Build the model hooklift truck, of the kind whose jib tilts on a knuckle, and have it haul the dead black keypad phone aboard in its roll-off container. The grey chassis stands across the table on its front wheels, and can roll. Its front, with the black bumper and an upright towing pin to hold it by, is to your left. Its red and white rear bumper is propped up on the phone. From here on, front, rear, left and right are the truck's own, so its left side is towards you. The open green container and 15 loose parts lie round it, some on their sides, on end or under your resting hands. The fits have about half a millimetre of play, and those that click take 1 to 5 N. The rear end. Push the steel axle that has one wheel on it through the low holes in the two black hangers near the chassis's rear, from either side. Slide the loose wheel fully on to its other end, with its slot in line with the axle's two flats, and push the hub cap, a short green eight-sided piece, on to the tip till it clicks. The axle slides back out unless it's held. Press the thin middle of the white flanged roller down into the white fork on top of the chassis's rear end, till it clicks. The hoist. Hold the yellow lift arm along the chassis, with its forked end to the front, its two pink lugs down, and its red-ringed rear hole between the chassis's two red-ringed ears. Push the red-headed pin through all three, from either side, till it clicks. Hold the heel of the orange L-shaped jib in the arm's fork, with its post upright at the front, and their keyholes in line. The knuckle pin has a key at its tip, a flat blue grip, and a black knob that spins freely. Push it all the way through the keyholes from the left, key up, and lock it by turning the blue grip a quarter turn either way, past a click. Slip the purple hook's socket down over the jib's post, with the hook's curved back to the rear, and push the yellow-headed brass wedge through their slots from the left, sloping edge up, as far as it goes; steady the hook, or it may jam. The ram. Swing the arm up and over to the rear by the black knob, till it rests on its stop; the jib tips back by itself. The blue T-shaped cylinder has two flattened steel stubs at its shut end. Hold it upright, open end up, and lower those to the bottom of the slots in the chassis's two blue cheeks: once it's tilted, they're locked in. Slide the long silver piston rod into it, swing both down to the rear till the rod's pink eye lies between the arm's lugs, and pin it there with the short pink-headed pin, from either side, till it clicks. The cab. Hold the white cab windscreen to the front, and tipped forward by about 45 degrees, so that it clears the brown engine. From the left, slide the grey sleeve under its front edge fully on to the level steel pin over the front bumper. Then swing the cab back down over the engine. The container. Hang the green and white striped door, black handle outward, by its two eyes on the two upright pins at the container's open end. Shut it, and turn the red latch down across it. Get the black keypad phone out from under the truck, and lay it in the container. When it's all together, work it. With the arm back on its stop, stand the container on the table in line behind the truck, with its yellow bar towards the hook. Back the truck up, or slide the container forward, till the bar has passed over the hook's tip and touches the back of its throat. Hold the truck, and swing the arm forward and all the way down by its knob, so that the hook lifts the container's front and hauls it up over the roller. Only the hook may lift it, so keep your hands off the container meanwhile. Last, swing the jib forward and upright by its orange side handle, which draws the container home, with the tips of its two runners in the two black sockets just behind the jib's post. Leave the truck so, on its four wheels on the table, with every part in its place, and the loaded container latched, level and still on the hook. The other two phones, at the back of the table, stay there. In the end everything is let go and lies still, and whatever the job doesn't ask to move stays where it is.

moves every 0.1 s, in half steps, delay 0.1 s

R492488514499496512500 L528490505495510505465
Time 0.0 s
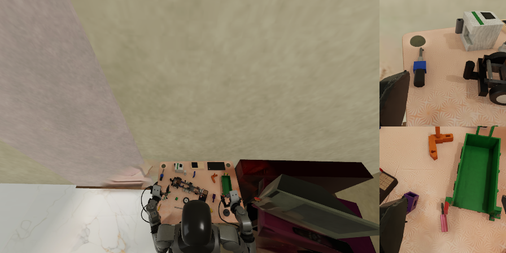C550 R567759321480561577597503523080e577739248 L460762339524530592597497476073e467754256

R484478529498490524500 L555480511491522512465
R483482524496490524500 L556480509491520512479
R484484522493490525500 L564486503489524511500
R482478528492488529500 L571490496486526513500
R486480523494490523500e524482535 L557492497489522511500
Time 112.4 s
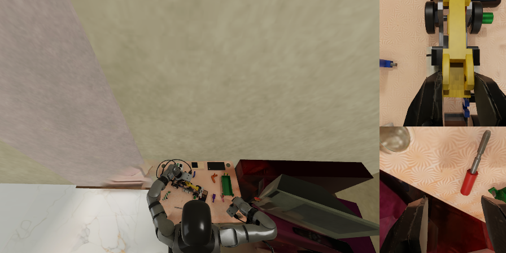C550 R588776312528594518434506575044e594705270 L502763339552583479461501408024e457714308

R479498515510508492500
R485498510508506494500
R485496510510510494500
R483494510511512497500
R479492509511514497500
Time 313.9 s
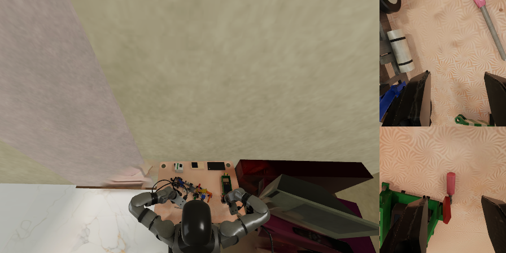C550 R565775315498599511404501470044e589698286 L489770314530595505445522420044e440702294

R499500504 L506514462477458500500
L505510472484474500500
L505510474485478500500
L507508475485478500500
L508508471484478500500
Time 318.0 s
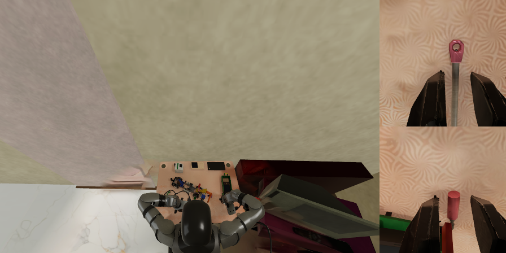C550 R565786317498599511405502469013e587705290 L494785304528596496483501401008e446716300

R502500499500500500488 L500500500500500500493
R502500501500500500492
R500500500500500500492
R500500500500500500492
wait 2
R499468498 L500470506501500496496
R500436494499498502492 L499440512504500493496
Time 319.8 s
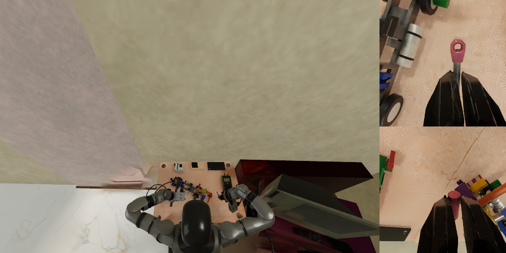C550 R549753315468594510417477449009e589691283 L492767318561579512495519402005e435706286

R423456523503486526492 L500468537512490470495
R420460526503486526492 L501466535512488470495
R421464531503488526492 L499466535510486470495
R419468538503490526492 L497466534510484470495
R421472539506490524492e475520545 L497468534510484472495
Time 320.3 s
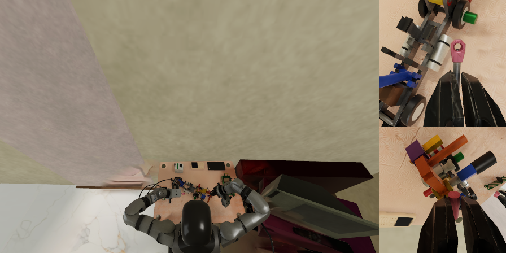C550 R534747320453588506427466441009e585691290 L491763323573565521506525403005e434706283

R420474543506492522492e471522546 L495468534510484472495
R420476545508492523492 L496468532510482472495
R423478548509492521492 L494470531510482472495
R424482550509492521492 L496470532510480472495
R426488552509494519492 L493470533510478472495
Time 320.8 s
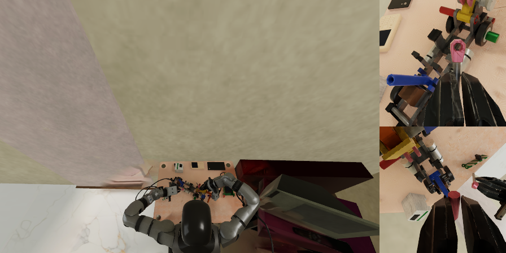C550 R516746328439579504438456435009e576696301 L490758329581548535524527407005e434708282

R428488553510494517492 L494470529509480473495
R432490554508496515492 L491468533508476469495
R436496553508496515492 L491466535509472465495
R460494539506500510492 L488466536510466463495
R483490524507500506492 L486464536509464465495
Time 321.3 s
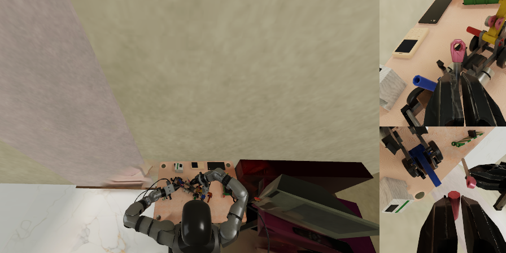C550 R504747337433574504444453432009e568700307 L488754334581527552547524415005e434712281

R493488511 L485466533509464467495
R489486503 L485468531509464467495e499526489
R489486503 L486470527507464467495e501528490
R489486501 L486468529509462467495
R493488502 L488464530510462470495
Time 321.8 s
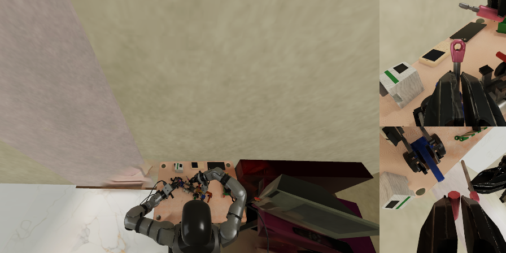C550 R504746337432574505445454431009e566700308 L486750339568508573572513432005e434717280

R495490503 L486472521506462471495
R496494501 L487476517505462472495
L488478513505462474495
L489482511504462476495
L487482509504462476495
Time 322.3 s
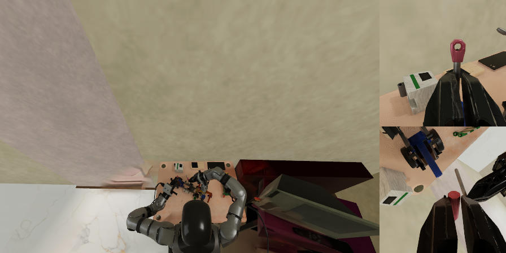C550 R503745338432573505445454430009e566700308 L483747343543495590590499457005e436723280

L488484507504462476495
L488484505504462478495
L487486503503462480495
L487490501501460480495
L488494499501460482495
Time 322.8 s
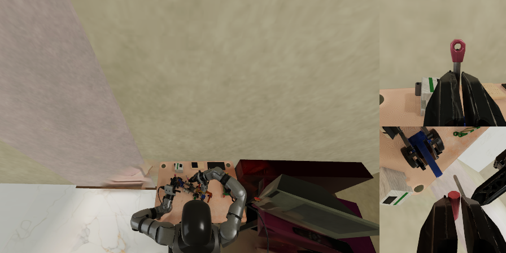C550 R503746338432573505445454430009e566700308 L481745344512490599598483487005e440731280

L488494497500462484495
L488498492502462486495e528546489
L489502489502460486495e534550482
L494496500502472492495
L501490513504486499496
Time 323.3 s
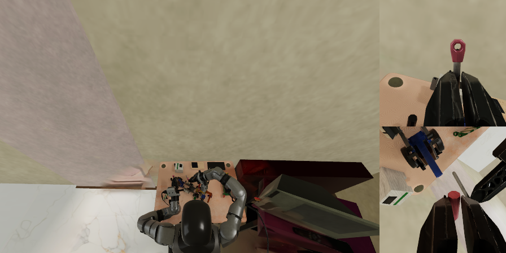C550 R503746338432573505445454430009e566700308 L480746343485491598596473512005e446739280

L504494516
L507498514
L507500514e511514497
L507502514e514516495
L505500514
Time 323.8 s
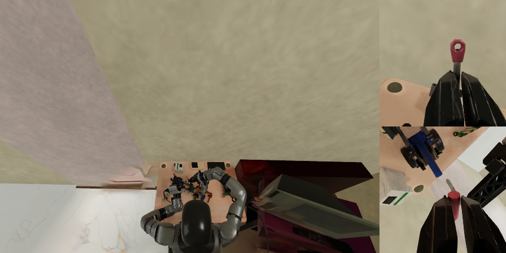C550 R503746338432573505445454430009e566700308 L482746347484490598596474513005e448741281

L502498509
L501498504
hold
hold
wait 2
L505502497501498496495
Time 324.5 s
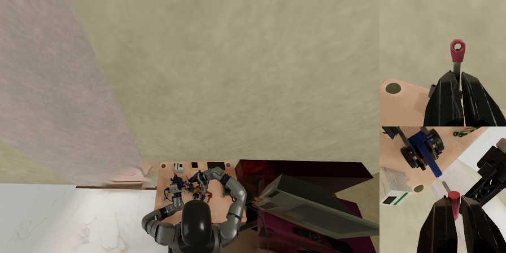C550 R503746338432573505445454430009e566700308 L482746348484490598596474513005e449742281

L509508496
L507506496
L503502497
hold
hold
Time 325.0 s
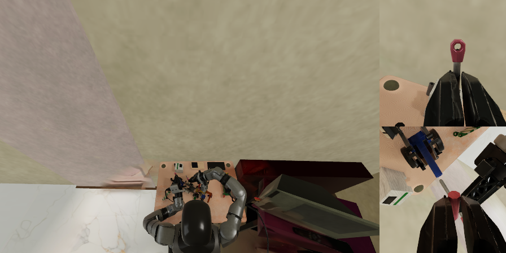C550 R503746338432573505445454430009e566700308 L483746347483490598595472514005e451743281

hold
hold
hold
hold
hold
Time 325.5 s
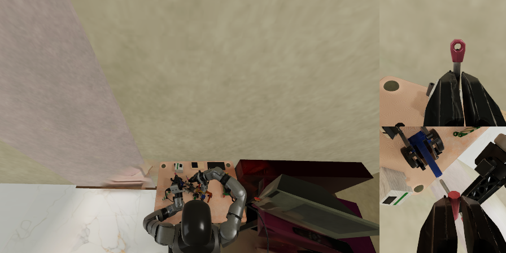C550 R503746338432573505445454430009e566700308 L483746347483490598595473514005e451743281

hold
hold
L500502500498502501495
L501502498
hold
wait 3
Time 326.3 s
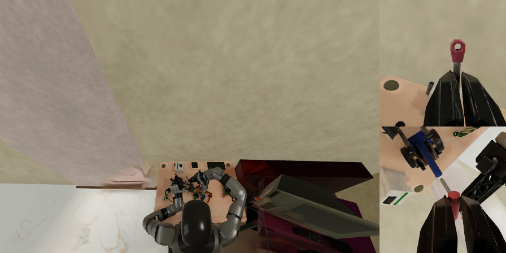C550 R503746338432573505445454430009e566700308 L483747347484490598595473513005e450743281

hold
hold
L500502500499502502495
L500504500
L500506500
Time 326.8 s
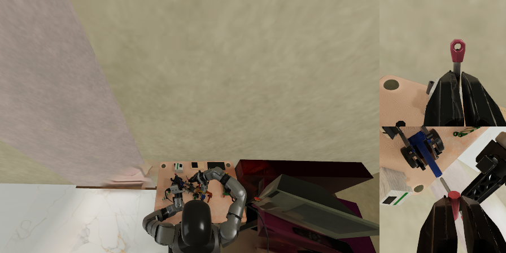C550 R503746338432573505445454430009e566700308 L483747347485491598596474512005e450743280

L500506500
L499508502
L500508500
L502510501
L502512499
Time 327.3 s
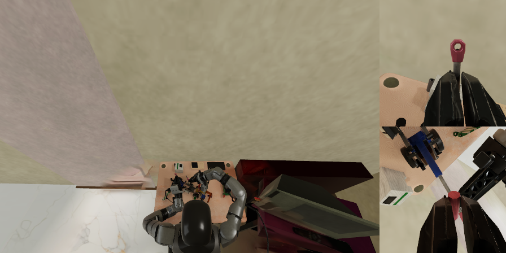C550 R503746338432573505445454430009e566700308 L483749347485492598596474513005e451744280

L502508499
hold
hold
hold
hold
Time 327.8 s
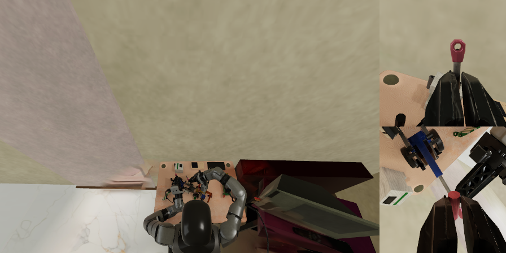C550 R503746338432573505445454430009e566700308 L484750347485491598596474513005e451744280

hold
hold
R519512484508494488492 L502508499
R537524471513488476492 L505518497
R552532460519482470492 L512518495503502505495
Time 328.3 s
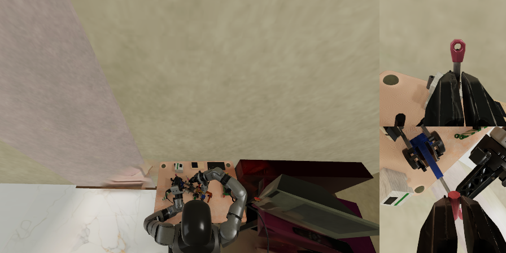C550 R505746335435576505445458428009e568699307 L484751346484491598596474513005e452745280

R560536462521480466492 L516514494507506512495
R561534465523480467492 L522504489511510522495
R560534469523480467492 L526498488516512527495
R559530472525480467492 L530494487516514531495
R561526475525480467492 L530496487516514531495
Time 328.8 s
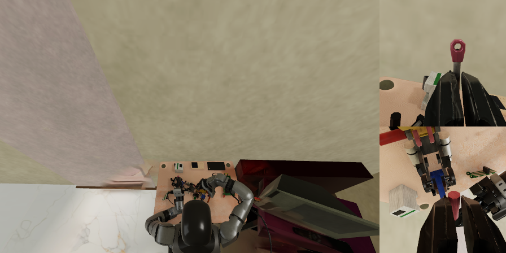C550 R517752328452587512450484415009e574697303 L489752344493481598599487505005e454746279

R542518484518488478492 L530498487514514533495
R522512494509494488492 L530498487514514533495
R510508501 L530500487513514535495
R510508503 L530502487513514535495
R510508503 L530506487513514535495e499502496
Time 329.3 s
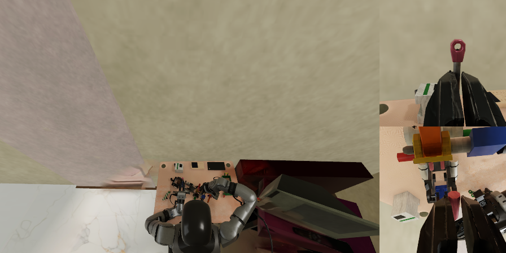C550 R521754326458590516454494411009e577696301 L495752341509470595599511494005e453746279

R510506503 L530506487511514534495e499502496
R506504502 L528508489511512534495
R504504501 L527506491511512534495
L528510489510512534495
L528514489509512536495
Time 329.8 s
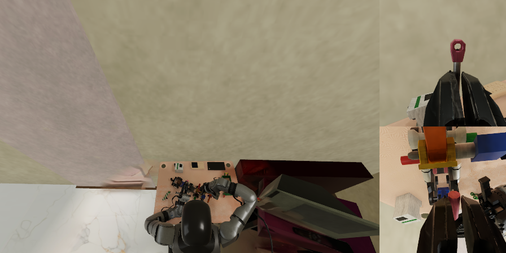C550 R522754326460590516454495411009e577696300 L502754338528467590592537485005e453745280

L528514489507512535495
L528512489507512535495
L528514489507512535495
L528516489507512535495
L525518490505512535495
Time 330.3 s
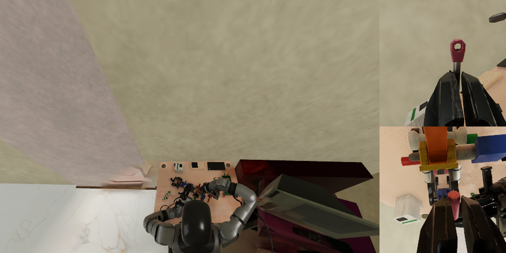C550 R522754326460590516454496411009e577696300 L508758336546473584575563480005e451744281

L525518490505510535495
L523518492505508535495
L523520492506508533495
L514514495504504524495
L512512495503502519495e502504494
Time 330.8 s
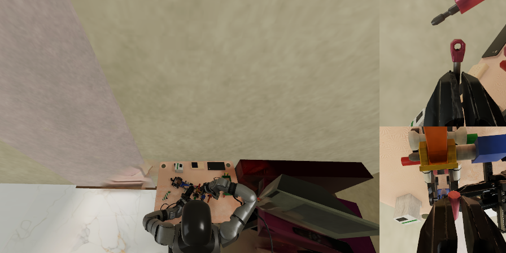C550 R522754326460590516454496411009e577696300 L512762334556481581558578478005e451743282

L511510497504502516495
L509508498506500516495
L509508498506500516495
L507510498506500516495
L512510495504502516495
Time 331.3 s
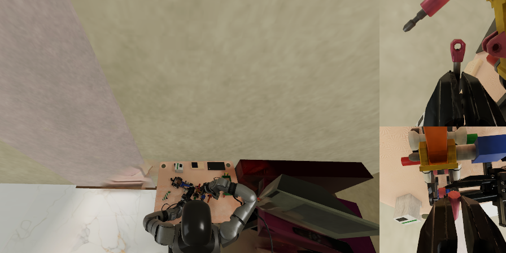C550 R522754326460590516454496411009e577696300 L514765333559486579547586480005e451743281

L509506498503502511495
L504502499
L504498501
L502496501
hold
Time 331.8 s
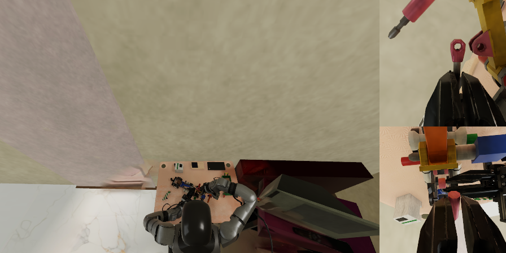C550 R522754326460590516454496411009e577696300 L515766332561488579543588481005e451743282

hold
hold
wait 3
L502502501
L502504501501500502495
L502504501
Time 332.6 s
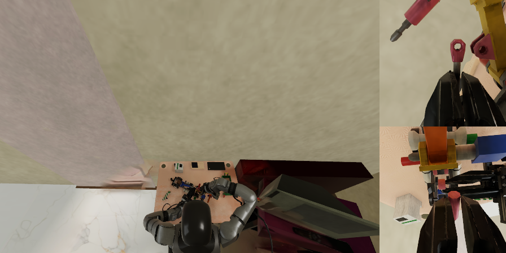C550 R522755326460590516454496411009e577696300 L515765332561487578543588481005e451743282

L499504502
hold
hold
hold
hold
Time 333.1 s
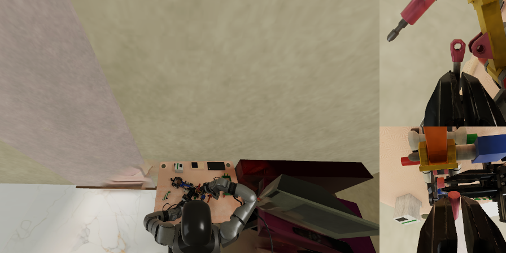C550 R522755326460590516454496411009e577696300 L515766332561488578542589482005e452744282

hold
hold
L502502499501500502495
L502504499503500505495
L502506499502500507495
L502508501504500509495
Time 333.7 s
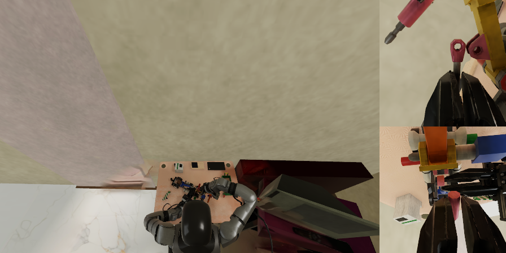C550 R522755326460590516454496411009e577696300 L516766332561488578540590483005e452744282

L502510499504500509495
L502510499504500509495
L502510499500500506495
L502506501
hold
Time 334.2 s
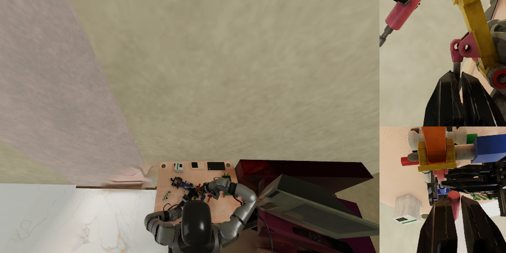C550 R522755326460590516454496411009e577696300 L516767332562489578536592484005e453744282

hold
L500502500499500502514
L500502500499500502506
hold
hold
hold
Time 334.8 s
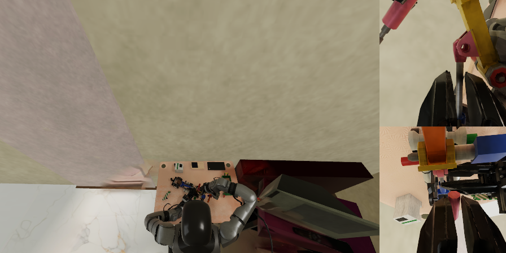C550 R522755326460590516454496411009e577696300 L516768332562490578535592484011e452744282

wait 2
L495498488
L488496476501500498500
L470480467496500501529
L455462467493502504529
L467464475493504502516
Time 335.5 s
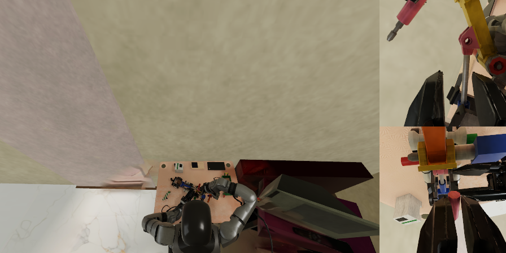C550 R522755326460590516454496411009e577696300 L510765328562493578533593482037e447740280

L483464493484506506500
L485468510474508514500
L478470519468506520500
L483472518464508519500
L483478518464508519500
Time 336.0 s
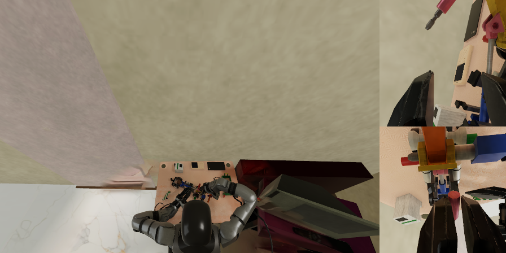C550 R522755326460590516454496411009e577696301 L506758329567514573519592465039e438728280

L481480518463508521500
R497494497492514498492 L481484518461508521500
R496488493486526496492 L479486517461508521500
R491486487483536495492 L478490519463506521500
R490488489483538495492 L476494520463506521500
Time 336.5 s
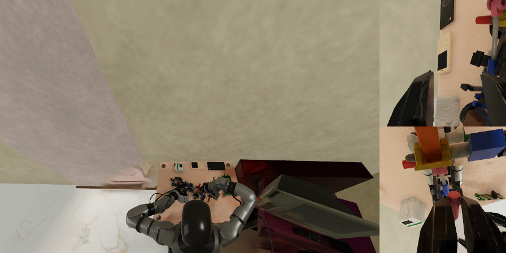C550 R521753325466592517441493419009e575695302 L501755333566548558497579439039e435715284

R491492487483538495492 L473496522463506521500
R493492488483540495492 L468498527465504524500
R491494487483542495492 L468500527465504524500
R489496487483542495492 L467502529467502524500
R489498489485544496492 L467504529467502524500
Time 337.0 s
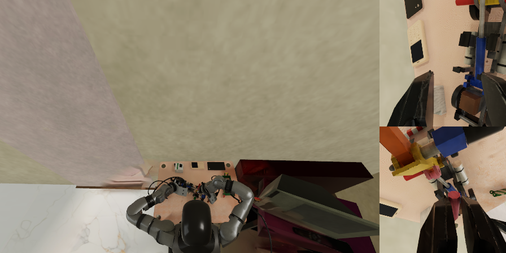C550 R520752323475596516420489441009e572693304 L496756337557573537478557421039e437711289

R490498489485544494492 L467504529467502524500
R491500487487544494492 L465510530465500524500
R491502487487544494492 L466514528465500524500e531512539
R491504487489544493492 L466516528467502524500e535512540
R490504489489544493492 L462512533470500525500
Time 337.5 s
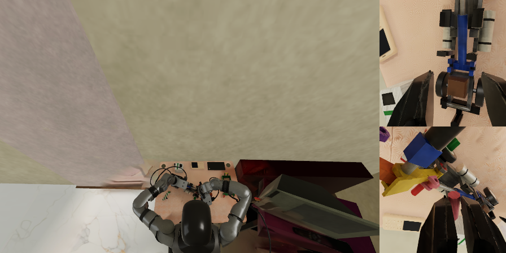C550 R518753322485598514406490467009e569694305 L492760339544589512465530411039e443712297

R490504489491544494492 L463510536473500524500
R492506490491544494492 L463520529471500523500
R492508490491544494492 L466524526473500522500
R494510490494544492492 L466526526476500520500
R494514490494544492492e478520513 L474514520487498511500
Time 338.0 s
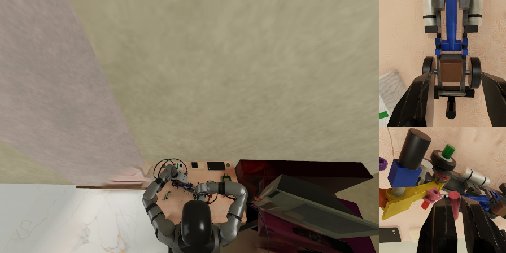C550 R516755320494599512400494498009e564695308 L487766343526596490457503410039e453714305

R497516489496546491492e474520512 L481500516497494503500
R494514492498544493492 L489490511
R494512492498544493492 L495490509
R496520493498542493492 L497490510
R498526493498540491492 L499490510e501484504
